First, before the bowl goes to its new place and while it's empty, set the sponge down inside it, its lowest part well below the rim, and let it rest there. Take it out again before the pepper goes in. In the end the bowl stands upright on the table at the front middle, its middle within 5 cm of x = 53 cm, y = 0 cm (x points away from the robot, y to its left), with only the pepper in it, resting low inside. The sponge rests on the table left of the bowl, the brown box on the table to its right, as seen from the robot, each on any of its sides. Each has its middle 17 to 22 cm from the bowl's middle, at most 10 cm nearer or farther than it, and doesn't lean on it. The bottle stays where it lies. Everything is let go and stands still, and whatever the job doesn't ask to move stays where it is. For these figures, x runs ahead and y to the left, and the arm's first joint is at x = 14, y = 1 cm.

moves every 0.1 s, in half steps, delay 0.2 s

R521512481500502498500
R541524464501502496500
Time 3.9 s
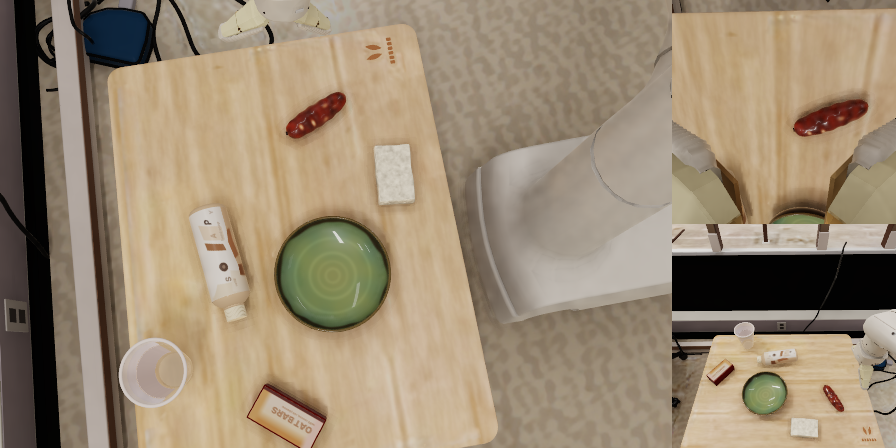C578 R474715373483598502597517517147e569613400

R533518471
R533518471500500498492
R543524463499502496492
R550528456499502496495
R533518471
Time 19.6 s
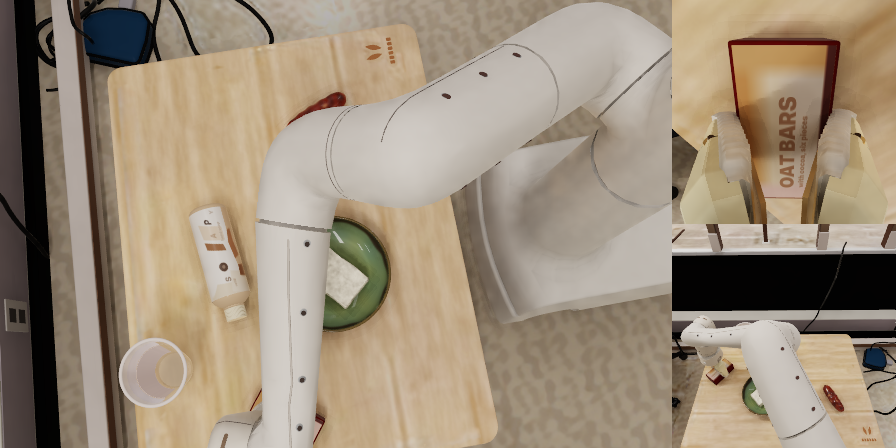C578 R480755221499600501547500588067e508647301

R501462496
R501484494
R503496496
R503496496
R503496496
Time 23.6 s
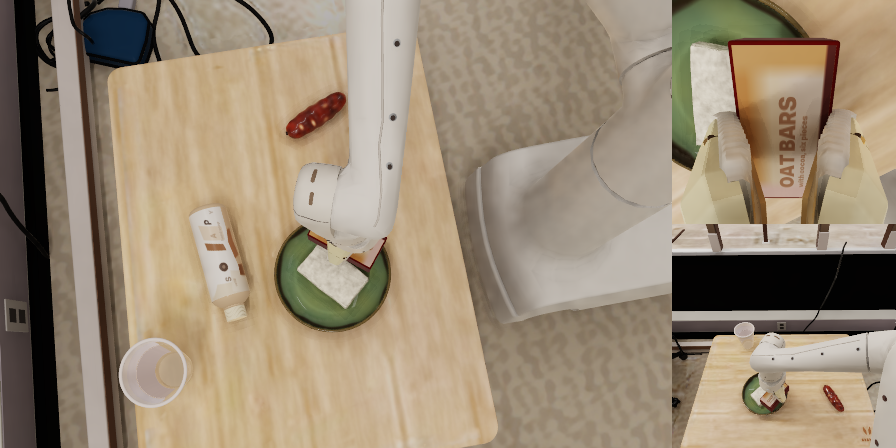C578 R505739297499600501548500588067e534616367

R516500551
R520500560
R522500575
R516500549
R516500549
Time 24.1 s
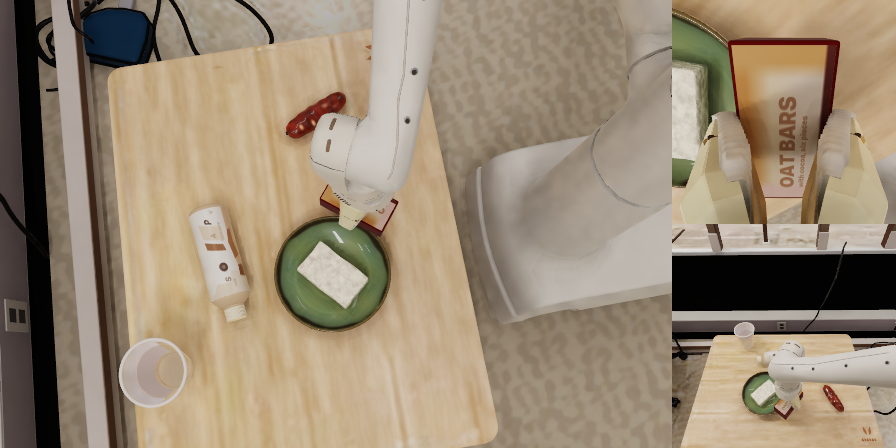C578 R510739312499600501548500588067e544612376

R520500560
R524502575
R516502551
R516500551
R522502563
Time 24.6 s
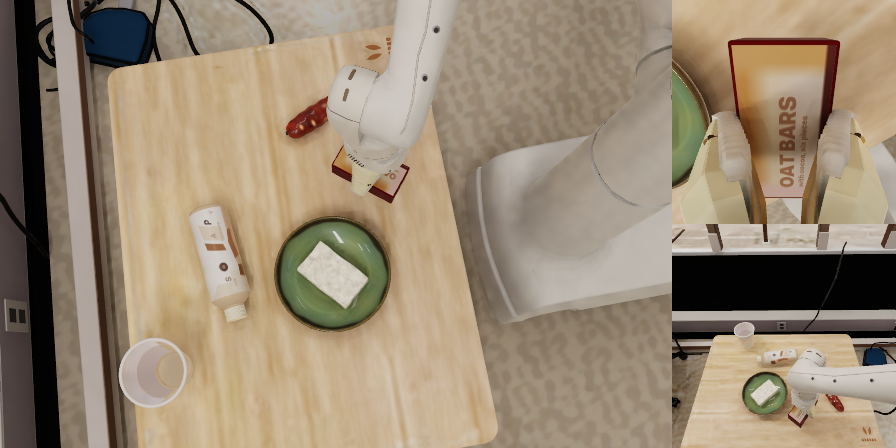C578 R514739326499600501548500588067e555609384

R525502577
R517502554
R516512551502504500490
R519524558
R522530571
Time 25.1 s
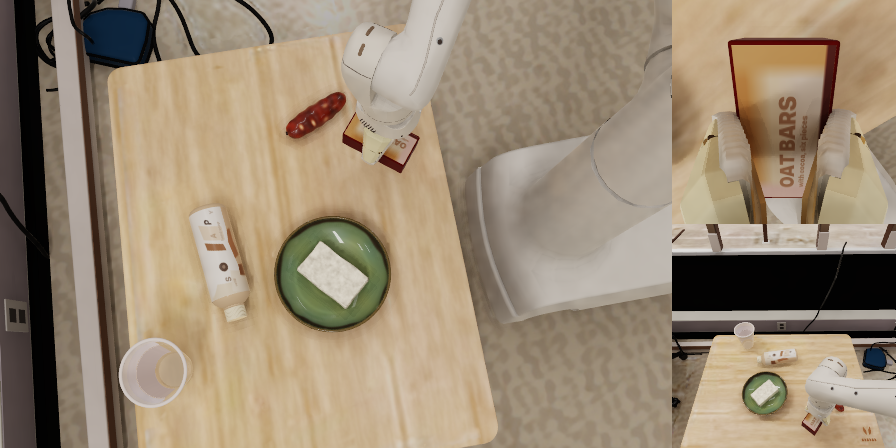C578 R519740339498600501549500587067e565606390

R517520545
R511530528
R507540519
R512542522
R509534518
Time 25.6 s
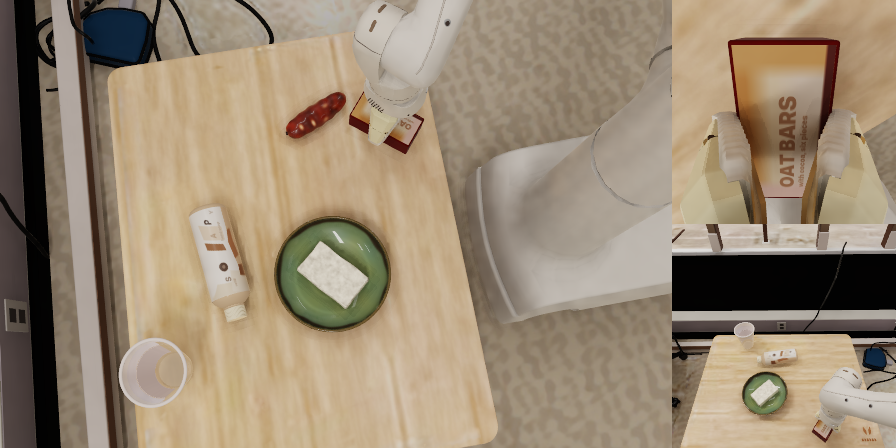C578 R522746350498600501549500587066e568607394

R506524513
R505522507
R503520505
R506520503
R504518503
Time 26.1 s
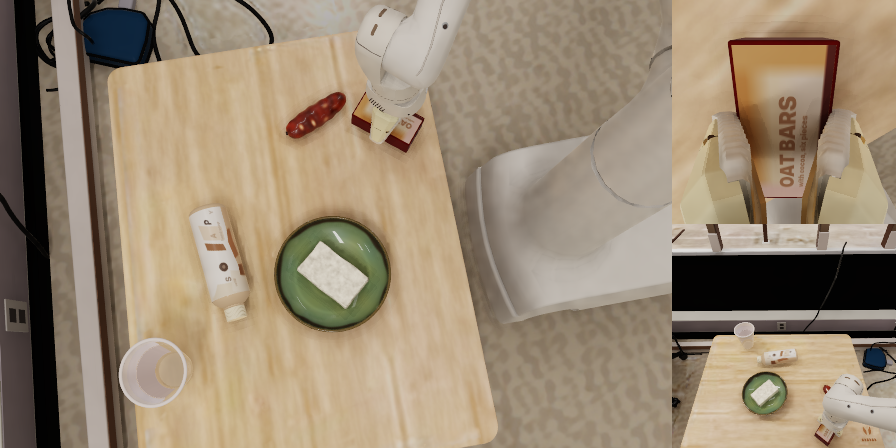C578 R523752353498600501549500587066e565611395

R504516503
R504514503
R504514503
R502514502
R502512502
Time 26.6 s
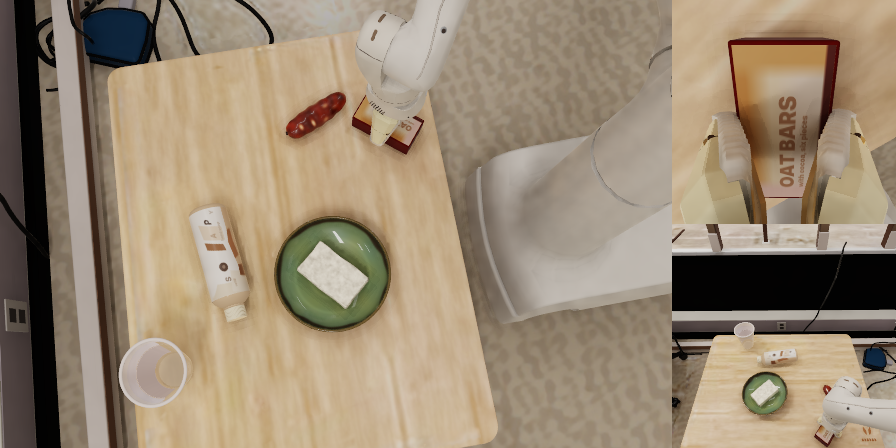C578 R523755353498600501549500587066e563613396

R502506500500502500535
R502504500500502500535
R504504501500500500526
R504504503500500500507
R502504502
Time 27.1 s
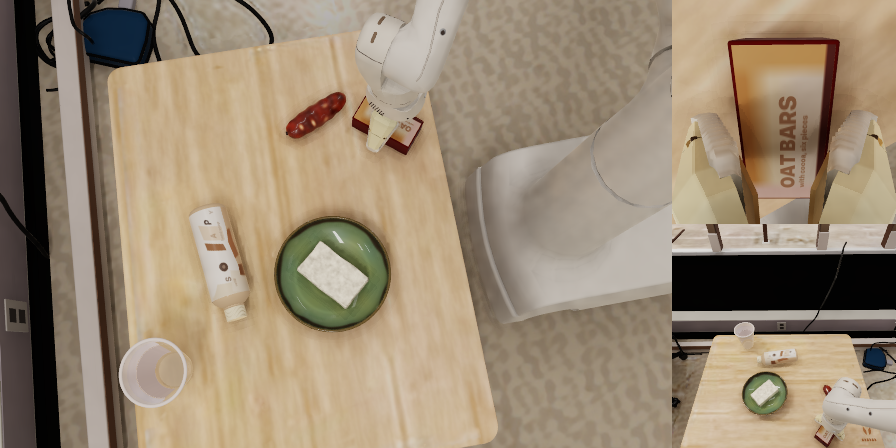C578 R523756353498600502550500586096e562613396

hold
hold
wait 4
R500468498
R499434496
R482418462500502502500
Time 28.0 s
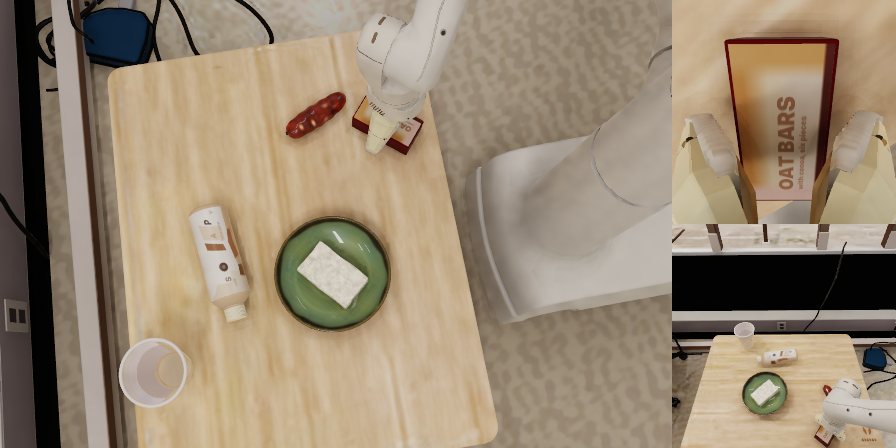C578 R524756353499600501550499587100e563613396

R469422430500504502500
R468452415
R469478422500500502500
R474492425500502500500
R483496444
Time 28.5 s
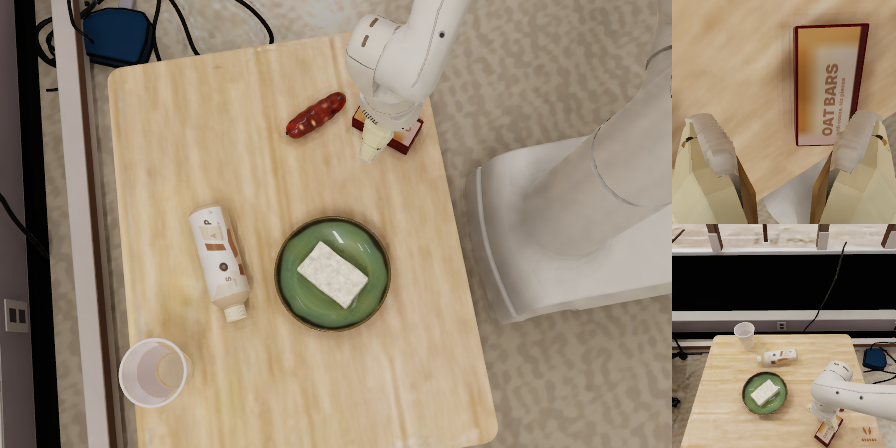C578 R519741341498600502553499585100e565607390

R483498444
R478498437500502500500
R475498423
R483500444
R483500444498500500500
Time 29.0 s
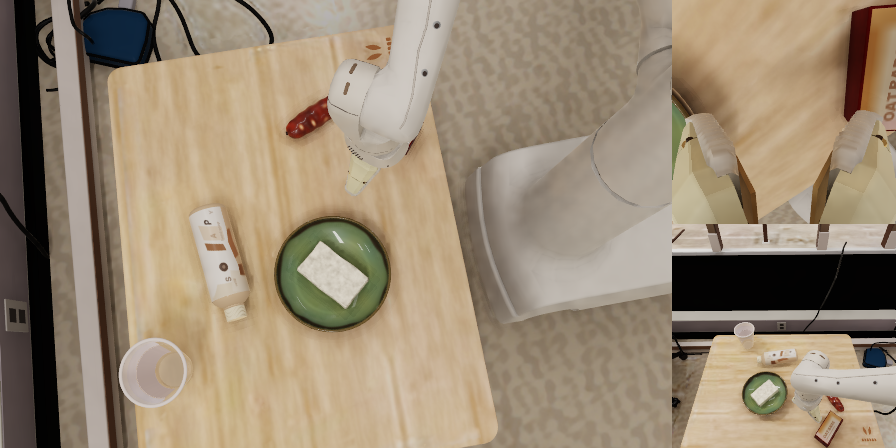C578 R514741326499600502555499583100e554609384

R478498437
R476500427500502500500
R485500447
R485500447
R478500439500502500500
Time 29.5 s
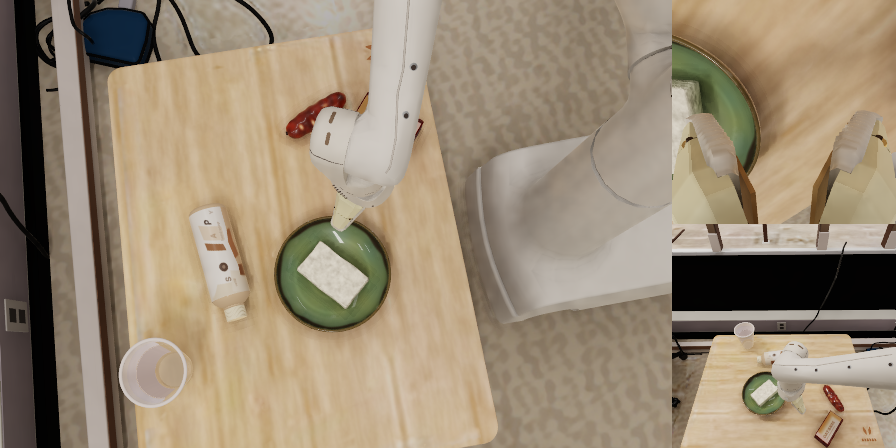C578 R509741311499600501557500582100e543613376

R476500425
R485500447
R484502449500502500500
R481502446
R483502442
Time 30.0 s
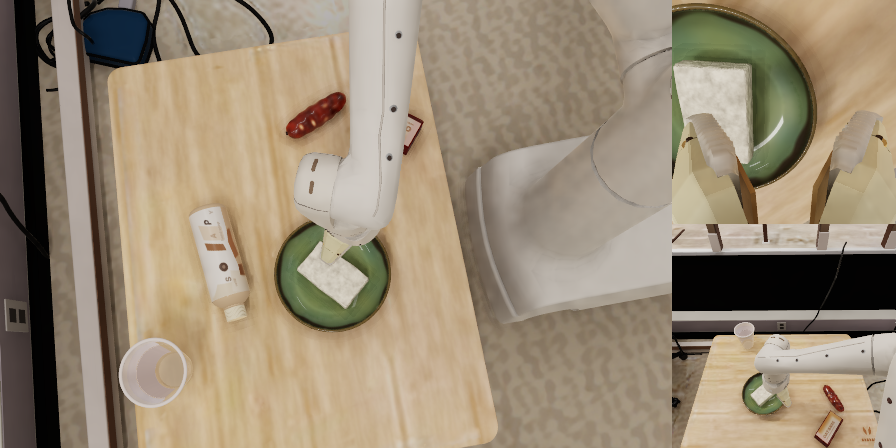C578 R504741297499600501558500581100e534616367

R485502455
R492502474
R494506479500502500505
R493508481500502500505
R494510479
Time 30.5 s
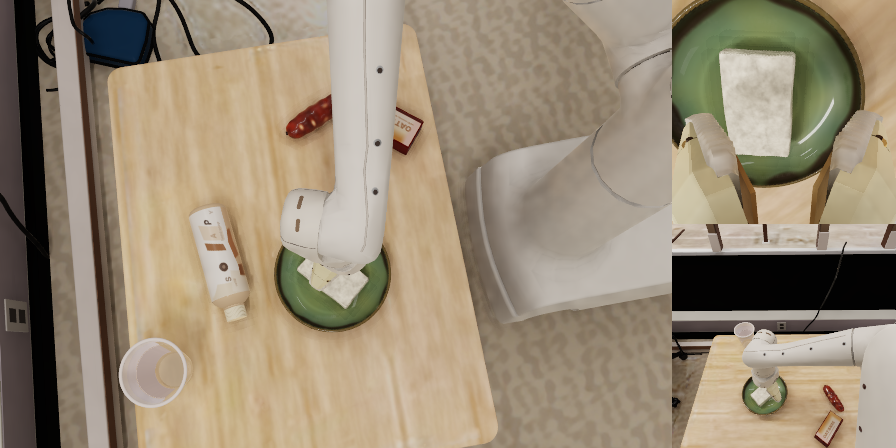C578 R500741287499600501559500580101e528619360

R495508483
R496506485
R496504489
R496504489500502500500
R498504489
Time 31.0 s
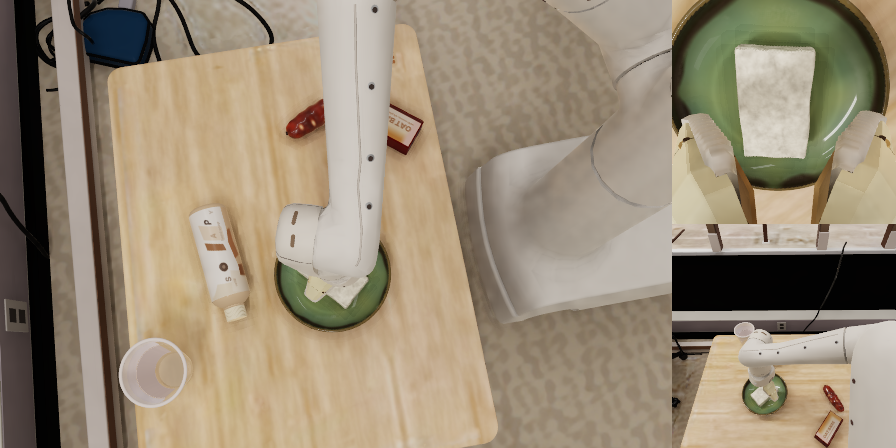C578 R499744283499600501560500580104e525621357

R498504489
R497502491
R497500493
hold
hold
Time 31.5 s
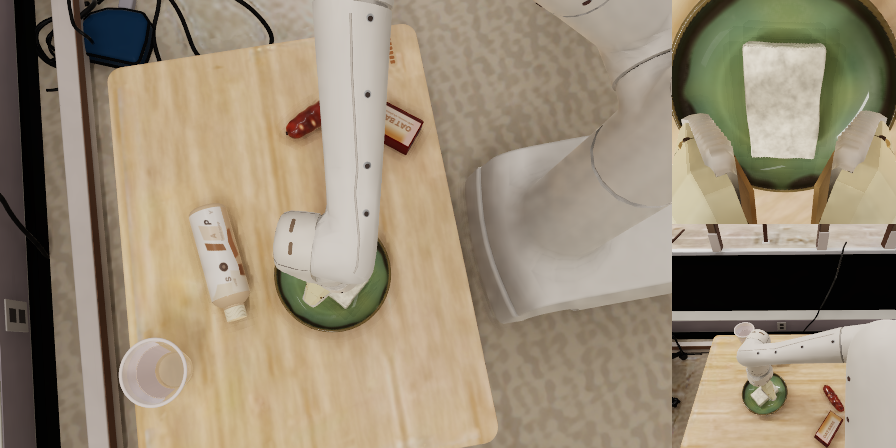C578 R498745281499600501561500580104e523623355

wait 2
R500526500
R500554500
R504558501
R506548501
R504526501500500498460
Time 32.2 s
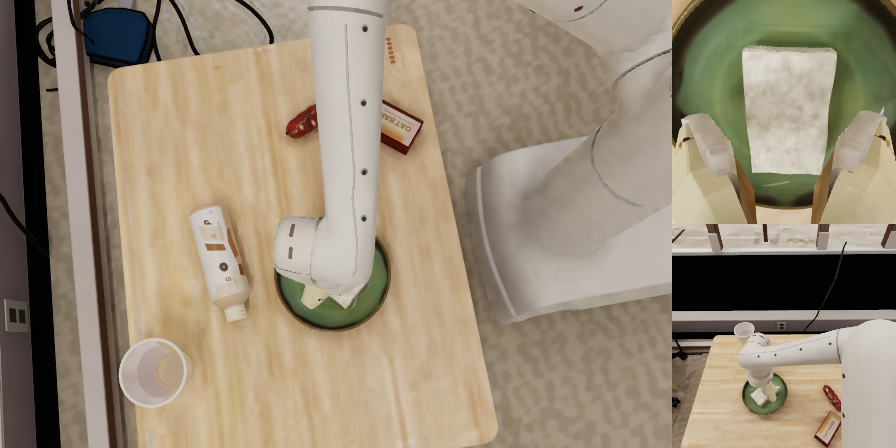C578 R498751281498600501561500580104e521625354

R504510501500500498460
R500500498500500500460
R500500498500500500479
R500500500500500500486
R500500500500500500486
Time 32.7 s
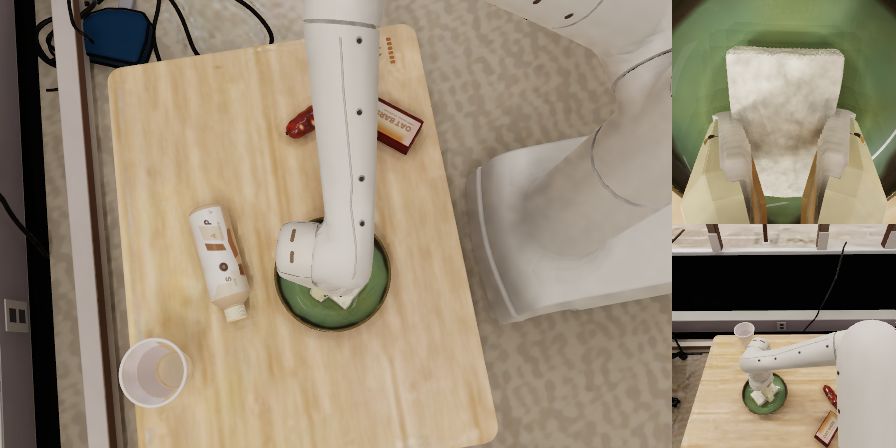C578 R498755281499600501561500580066e519628353

R500500500500500500486
R500476500
R500452500
R496434497
R496432497
R498458498
R498482498
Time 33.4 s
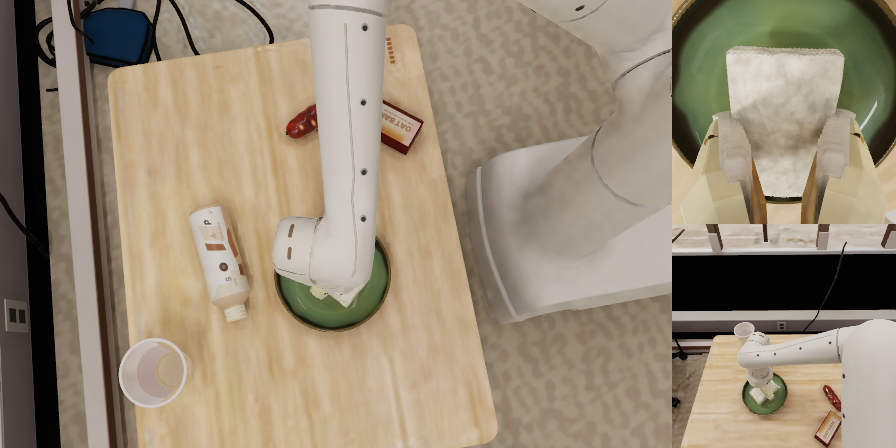C578 R498747281499600502560499580066e522624354

R500496500
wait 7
R518478491
R534456481500496500490
R547464472500494500490
R557482465500494500490
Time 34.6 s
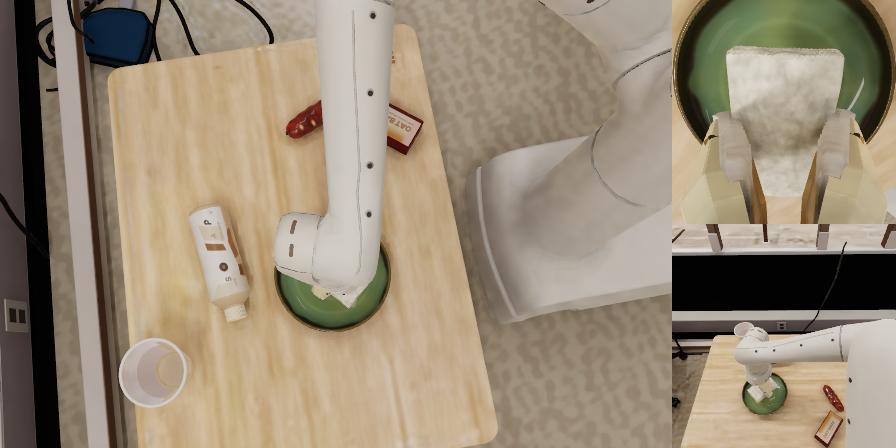C578 R500740280499600501560499580065e525620355

R565490462500494500490
R539492476
R539498476500496500490
R554502469500496500490
R568500459500492500490
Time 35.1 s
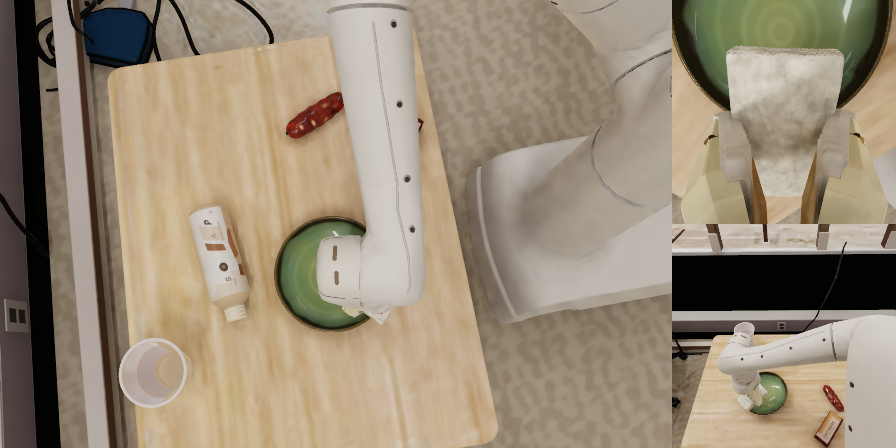C578 R513736273499600502558499582065e527616351

R539500476
R539506476
R552512470500496502490
R566514460500492500490
R541510476
